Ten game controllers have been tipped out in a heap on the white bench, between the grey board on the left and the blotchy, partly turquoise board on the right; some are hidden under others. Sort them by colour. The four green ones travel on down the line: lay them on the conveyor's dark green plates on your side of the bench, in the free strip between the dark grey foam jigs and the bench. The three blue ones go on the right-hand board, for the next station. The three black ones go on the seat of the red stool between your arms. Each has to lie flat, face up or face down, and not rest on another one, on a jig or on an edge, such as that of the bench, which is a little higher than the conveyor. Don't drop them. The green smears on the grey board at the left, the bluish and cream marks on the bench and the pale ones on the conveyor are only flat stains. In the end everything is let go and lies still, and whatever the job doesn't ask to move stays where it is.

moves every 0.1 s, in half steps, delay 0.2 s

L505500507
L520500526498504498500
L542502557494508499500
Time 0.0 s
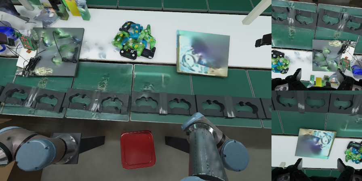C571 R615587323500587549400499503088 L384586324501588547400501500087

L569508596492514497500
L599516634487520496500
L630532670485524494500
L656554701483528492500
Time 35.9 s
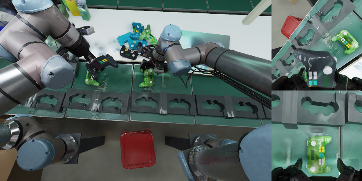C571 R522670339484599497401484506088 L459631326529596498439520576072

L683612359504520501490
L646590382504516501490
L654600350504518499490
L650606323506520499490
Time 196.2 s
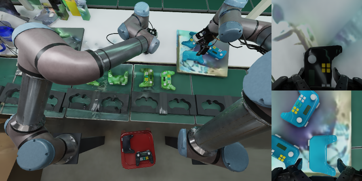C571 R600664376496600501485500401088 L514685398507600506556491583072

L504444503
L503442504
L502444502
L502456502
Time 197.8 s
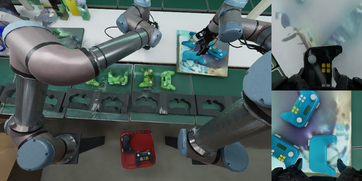C571 R600664376496600501485500401088 L514673399508600506556491583072

L507500489
L523496461498498500490
L547488415498496502490
L574478359498494502490
L596470300497492504490
L607462240497490504490
L582470283499490504490
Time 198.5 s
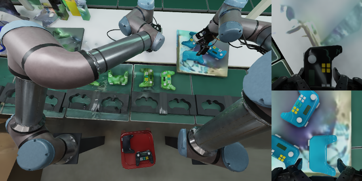C571 R600664376496600501485500401088 L519672390507600506554491583072

L575470246499490504490
L560470210499488504490
L543478260499490504490
L527478218499488504490
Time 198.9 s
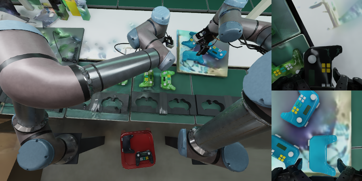C571 R600664376496600501485500401088 L531667361506600505551493586072

L513486293500490502490
L493488247501490504490
L466494212503488504490
L464496263503490504490
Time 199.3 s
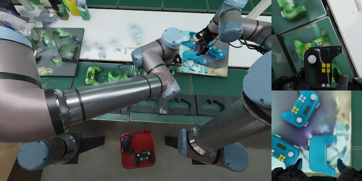C571 R600664376496600501485500401088 L535664330504600505547494588072

L437502236503488504490
L408512232504486503490
L419512287503488504490
L392520282504488501490
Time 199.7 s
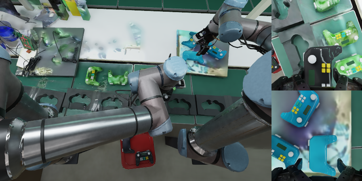C571 R600664376496600501485500401088 L532664299502600506543494590072

L371528291504488501490
L348538296506486501490
L374532345504490501490
L369538366506490501490
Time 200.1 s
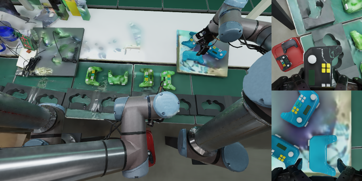C571 R600664376496600501485500401088 L522665275501600507539493592072

L372540390506490499490
L376542403506490499490
L389540422504492499490
L414532445504494499490
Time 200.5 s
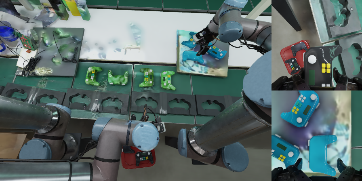C571 R600664376496600501485500401088 L504669253501600510534491594072

L443522467
L465514482
L481508492
L490506497
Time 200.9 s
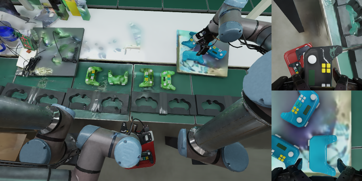C571 R600664376496600501485500401088 L493673245501599511531489594072

L494504499
L498504500
hold
L504506499
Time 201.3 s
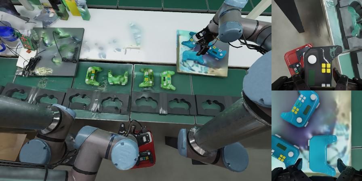C571 R600664376496600501485500401088 L491674244501599512531489594072

L519520493
L538542485500498500490
L563572473
L586602462502496498490
L599638455502494498490
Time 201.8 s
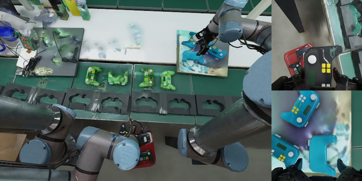C571 R600664376496600501485500401088 L493676244501599512531489594072

L606672450504494497490
L602702448504492497490
L590728450504492497490
L573744454504492497490
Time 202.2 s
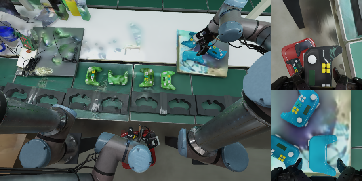C571 R600664376496600501485500401088 L504691239501599513529488595072

L548692467502494498490
L531694474502494498490
L515694480502494498490
L504698483502494498490
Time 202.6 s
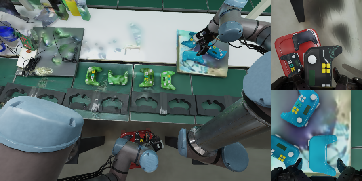C571 R600664376496600501485500401088 L514718233502599514526486596072

L492690487502494498490
L487666492
L485626496
L488584500
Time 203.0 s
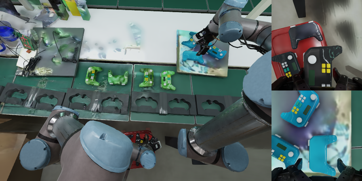C571 R600664376496600501485500401088 L515740231502599515523485596072

L492550501
L496526501
L500514500
L500506500
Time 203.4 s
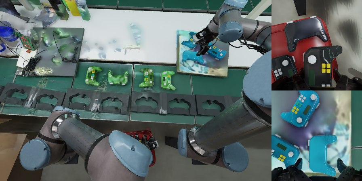C571 R600664376496600501485500401088 L513752231503599515522485596072

hold
hold
hold
hold
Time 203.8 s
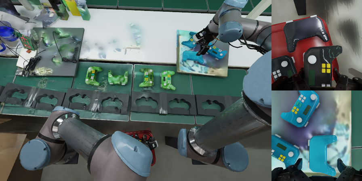C571 R600664376496600501485500401088 L513754231503599515522485596072

hold
L500510502
L500522502
L501534504
L501544506
L501538506
L501540506
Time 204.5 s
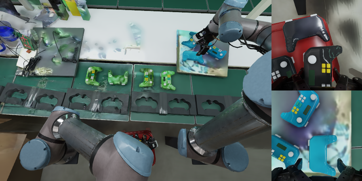C571 R600664376496600501485500401088 L513756231503599515522485596072

L501542506
L501546506
L501540504
L501540504
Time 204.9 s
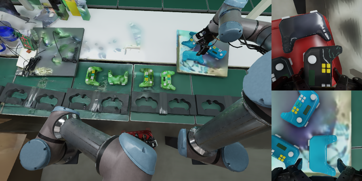C571 R600664376496600501485500401088 L513760231503599515522485596072

L500542502
L498536502
L498528502
L498518502
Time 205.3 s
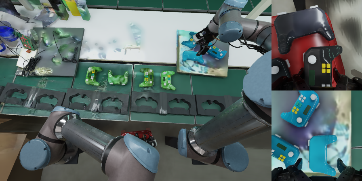C571 R600664376496600501485500401088 L513765232503599515522485596072

L500510502
L500506502
L500502502502500500515
L500502502502500500515
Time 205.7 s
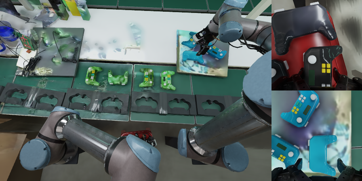C571 R600664376496600501485500401088 L513768232503599515522485596072

L500500502502500500515
L500500500500500500515
L500500498500500500515
hold
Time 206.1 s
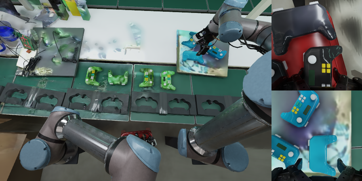C571 R600664376496600501485500401088 L513768232503599516522484596079

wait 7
L500488500
L500476498
L500464498
L501454496
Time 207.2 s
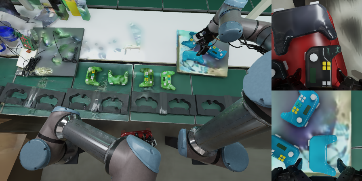C571 R600664376496600501485500401088 L513768232503599516522484596087

L501450494
L501456496
L501456496
L499456496
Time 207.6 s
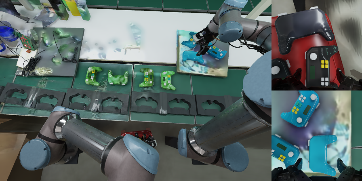C571 R600664376496600501485500401088 L513764231503599516522484596087

L499452496
L499450496
L502448498
L502452498
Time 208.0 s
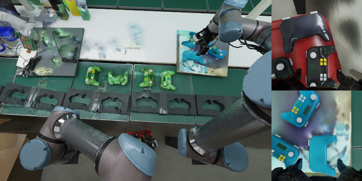C571 R600664376496600501485500401088 L513758231503599516522484596087

L502452498
L502452498
L502450500
L502450500
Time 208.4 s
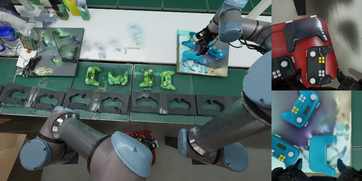C571 R600664376496600501485500401088 L513753231503599516522484596087

L502448500
L502456500
L502468500
L500480500
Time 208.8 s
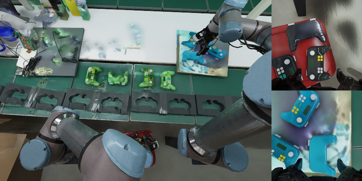C571 R600664376496600501485500401088 L513747231503599516522484596087

L500488500
L500492500
L502496500
hold
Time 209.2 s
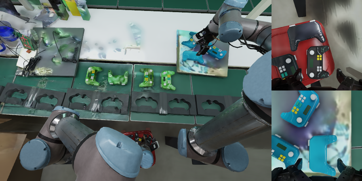C571 R600664376496600501485500401088 L513744231503599516522484596087

hold
hold
hold
hold
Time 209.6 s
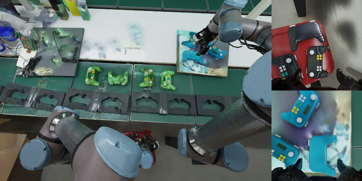C571 R600664376496600501485500401088 L513744231503599516522484596087

hold
hold
hold
hold
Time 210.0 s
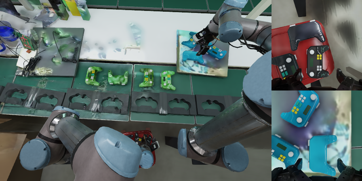C571 R600664376496600501485500401088 L513744231503599516522484596087

hold
hold
hold
hold
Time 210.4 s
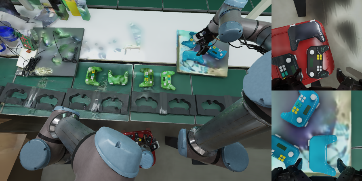C571 R600664376496600501485500401088 L513744231503599516522484596087

hold
hold
hold
hold
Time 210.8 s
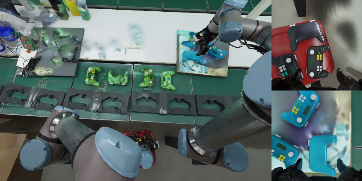C571 R600664376496600501485500401088 L513744231503599516522484596087

done
